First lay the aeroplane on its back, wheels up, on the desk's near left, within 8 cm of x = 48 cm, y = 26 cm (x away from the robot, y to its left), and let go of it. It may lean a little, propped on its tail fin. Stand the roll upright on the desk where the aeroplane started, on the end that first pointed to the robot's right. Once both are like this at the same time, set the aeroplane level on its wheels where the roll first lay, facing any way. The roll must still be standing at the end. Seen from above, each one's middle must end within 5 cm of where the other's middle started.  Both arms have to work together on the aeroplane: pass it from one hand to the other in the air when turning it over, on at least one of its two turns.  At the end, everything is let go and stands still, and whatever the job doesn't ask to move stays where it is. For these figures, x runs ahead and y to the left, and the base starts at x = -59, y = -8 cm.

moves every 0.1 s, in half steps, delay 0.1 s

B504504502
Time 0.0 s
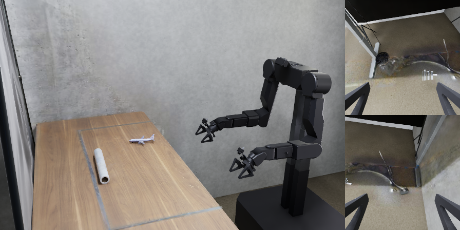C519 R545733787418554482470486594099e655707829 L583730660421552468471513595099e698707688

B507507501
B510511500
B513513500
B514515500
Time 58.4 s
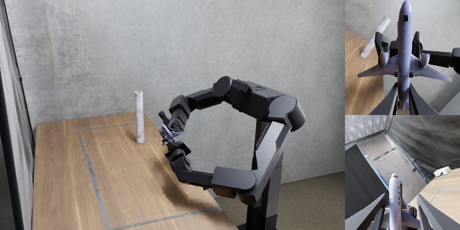C519 R492649618469468411420560507046e511651738 L503662621488481597580441498015e568664530

R503480481
R503484490
R503492499499500502460
R504492502499500502460
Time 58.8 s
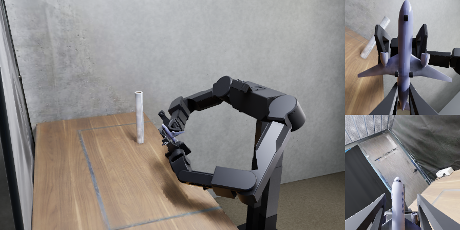C519 R492647616469467411420560505039e510653736 L503662621488481597580441498015e568664530

R504490500499500502469
R502494501501500503486
R499494502499500502486
R499496502500500500486
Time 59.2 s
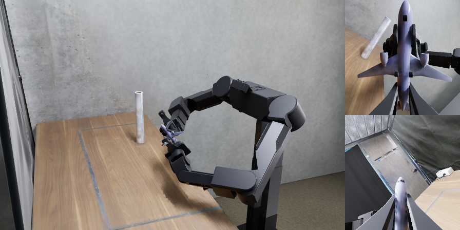C519 R492647615470467411420559505015e510653735 L503662620487481597580440499015e568664530

L503500499500502500531
L503500499500502500531
L498502499498500499526
L497502501499500497507
hold
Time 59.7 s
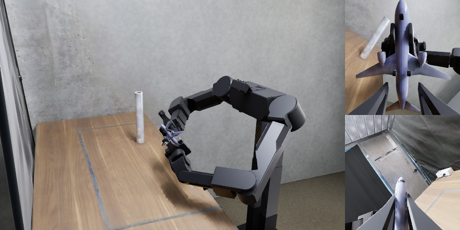C519 R492646615470467411420559505015e510653736 L503661620488481597580441498044e568664530

hold
hold
R502504510 L502504488
R502508519503502499490 L502506474
R484526528512506495490 L504498453
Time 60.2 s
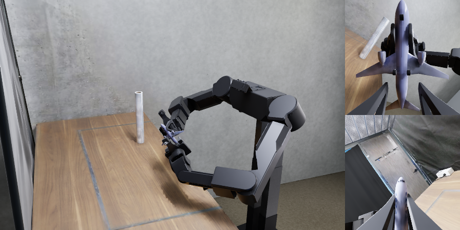C519 R492646616470467411419559505015e510652736 L504661620489480597580441496045e568663530

R473536531518508491490 L501492433
R453548525525510486490 L501476433496494500500
R439552518529512483490 L500454448495496502500
R450536510521512490490 L506456471
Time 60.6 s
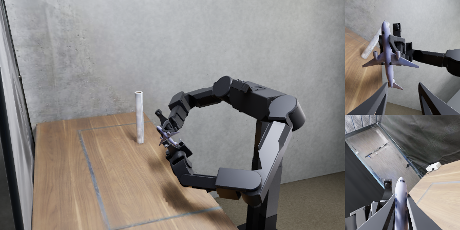C519 R486652621464481409425563517015e512647741 L504658611487479597579439497045e571660525

R443528511519512494490e500498500 L506466483
R437536513524512488490e498498499 L505474487
R439530514519514489490 L505476487e510494489
R441528510520512492490 L504486488e511498492
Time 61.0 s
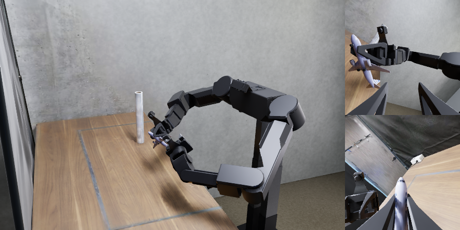C519 R476658623456499410431565533015e511645741 L505652609488481597579439497045e572656523

R435534509524512488490 L501488489
R441528510518512491490 L502496492
R444532507520512492490 L502496492
R442544504525512486490 L502498492
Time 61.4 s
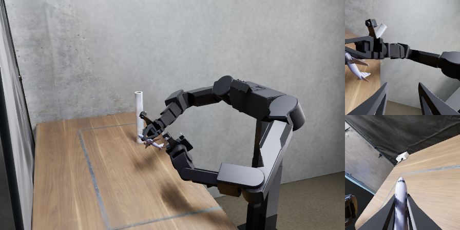C519 R465663626450515415438562548015e509643740 L505651608489481598580440498045e572656522

R447532502517510489490 L502496492
R446534504519510489490 L502498492
R440548507526512484490 L501498494
R447534502519510489490
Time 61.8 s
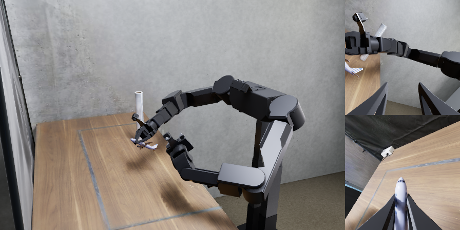C519 R455669627446533422447558561015e506642736 L505651608489481598580440498045e573656522

R445532503518510491490
R439546509527512487490
R443538506522512491490
R444534505521512490490e475508460
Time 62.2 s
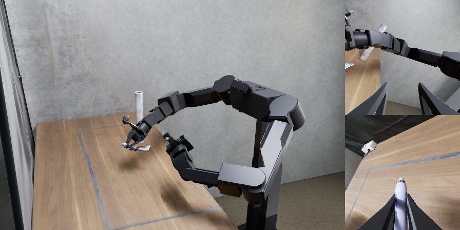C519 R444674629444548432456552573015e502641731 L505651608489481598580440498045e573656522

R439546509527512487490e472506454
R445536503519512489490 Le504512505
R441532506520512492490 Le504512505
R437544513527512487490
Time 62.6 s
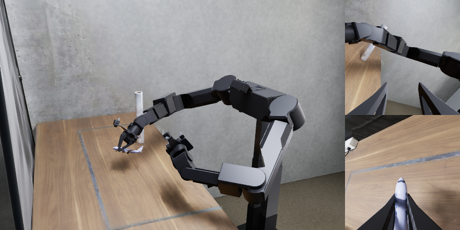C519 R435680630444561444465544583015e497641723 L505650607488482598581441499045e573656522

R445542510523512490490 L504508506
R443536506522512491490 L502506505
R439544514527512487490 L502504505
R443538511522512491490 L501504503
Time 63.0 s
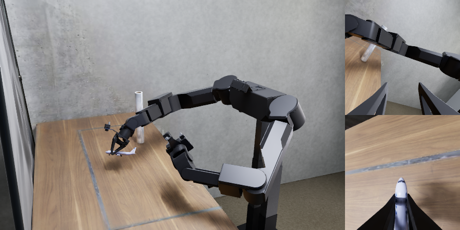C519 R425686632447574458473532591015e492638714 L505650607488481597580440499045e574657522

R442536513524514492490
R436546519530514486490
R443538511523512490490
R441534514524514492490
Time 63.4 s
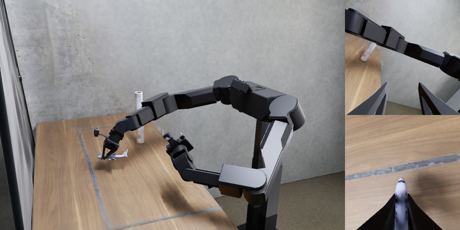C519 R414692634451583474482520596015e487635701 L505650607488481597580440498045e574657522

R438544524531514489490
R446536522524514492490e489500413
R460538517518514496490e496510424
R468550517513512493490 Le502512505
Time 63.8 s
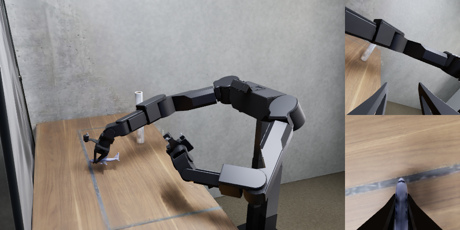C519 R405698635454588489488506599015e484634685 L505650607488481597580440498045e574657522

R476558521512510495490 Le503514506
R490550515508506497490 L499494502
R498538517507504499490 L500494500
R502534519507504499490 L500496500
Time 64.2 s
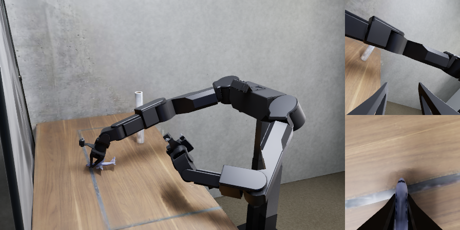C519 R401703635456589493492504600015e484635676 L505651607488481597580440498045e574659522

R506530510505500498531 L500496500
R510530503506500497531 L498496499
R512530504506500497526
R512528504505500498507
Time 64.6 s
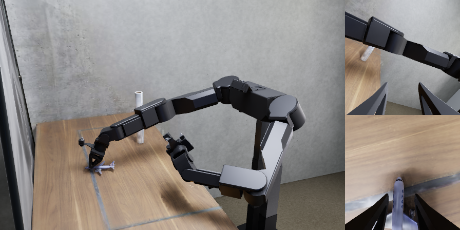C519 R400703636455589494493503600041e484635675 L505650607488481597580440498045e575659522

R511526506505498498500
R511528506506498497500
R511524506
R511504501
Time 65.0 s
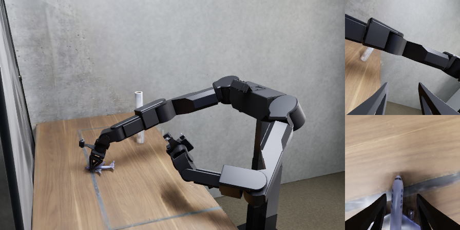C519 R400705636456590495493502600044e484636675 L505650607488481597580440498045e574659522

R512486499
R518456496
R517436502
R509438500498496504500
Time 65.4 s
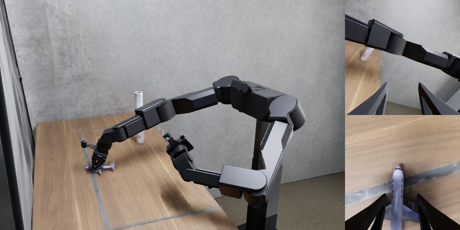C519 R404704637458591498495500600044e484635678 L505650607488481597580440498045e574659522

R501432489497496505500
R500434487497496505500
R499440493497496505500
R495448502 Le504512505
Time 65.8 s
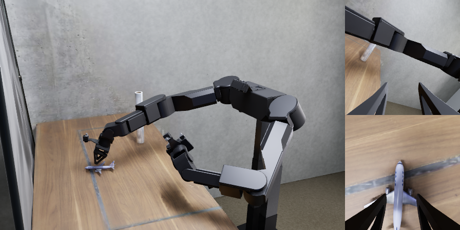C519 R407696636458591497493500600044e484632683 L505650607488481597580440498045e574659523

R494456503 Le504512505
R496458500
R496460498 L504508502
R493460501 L504506502
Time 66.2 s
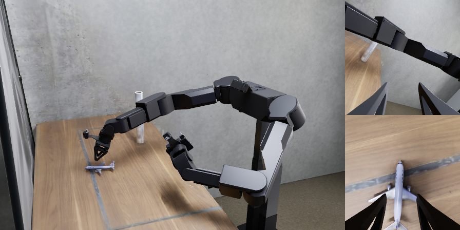C519 R407693637458591497493500600044e484630685 L505650607488481597580441499045e575660523

R493460501 L502504501
R494460503e501492512
R494466503e501494512
R496478498
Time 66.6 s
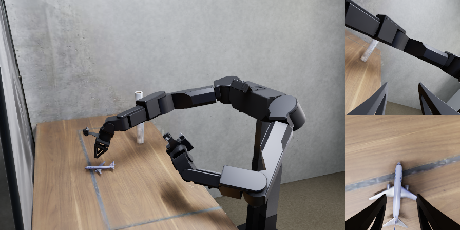C519 R407688637457590498492498600044e483629686 L505650607488481597580440498045e575660523

R498486499
R498488499
R498488499
R497488501
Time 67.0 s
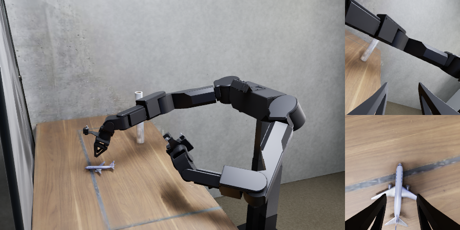C519 R407688637457590497492499600044e483629687 L505650607488481597580440498045e575660523

R497490501
R496490498
R497490496
R496492498
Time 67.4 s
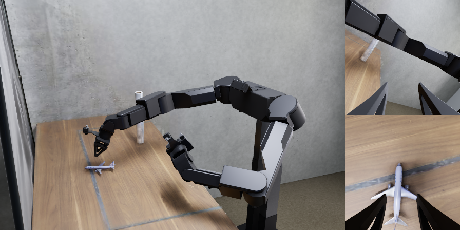C519 R407687637456590497493500600044e483629687 L505650607488481597580440498045e575660523

R499496497
hold
hold
hold
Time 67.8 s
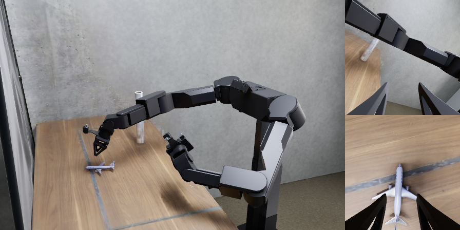C519 R407686637456590497493500600044e483628687 L505650607488481597580440498045e575660523

hold
hold
hold
hold
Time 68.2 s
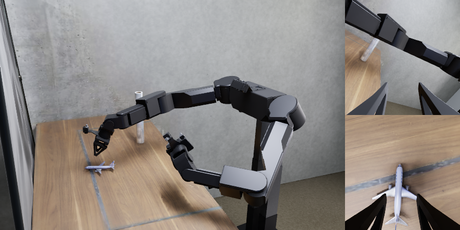C519 R407686637456590497493500600044e483628687 L505650607488481597580440498045e575660523

hold
hold
hold
hold
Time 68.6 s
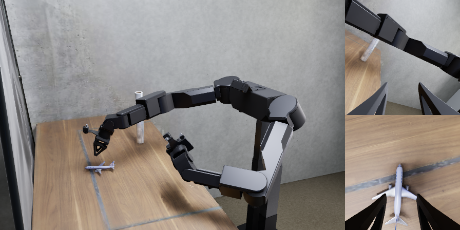C519 R407686637456590497493500600044e483628687 L505650607488481597580440498045e575660523

hold
hold
hold
hold
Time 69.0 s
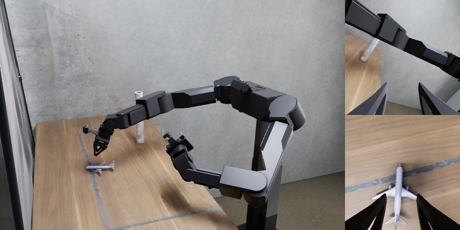C519 R407686637456590497493500600044e483628687 L505650607488481597580440498045e575660523

done
